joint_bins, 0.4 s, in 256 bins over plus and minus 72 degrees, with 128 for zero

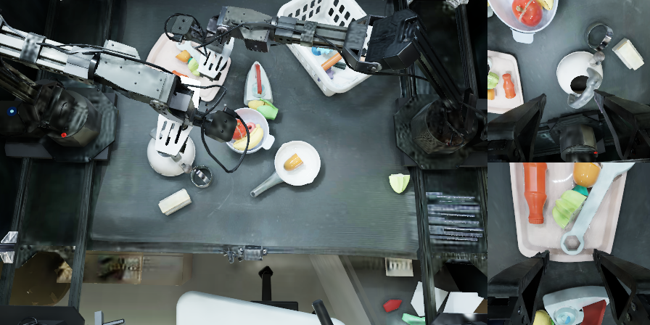R joints -16 46 -38 -1 67 5, 158 111 56, 8 23 -97, 94 -33 0, 54. L joints -12 -4 16 2 79 1, -56 161 176, 4 1 -100, -97 26 -4, 62. Camera -287 26 870, 22 0 -97, 2 -100 0

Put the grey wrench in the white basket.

128 128 128 128 128 128 220 128 128 128 128 128 128 249
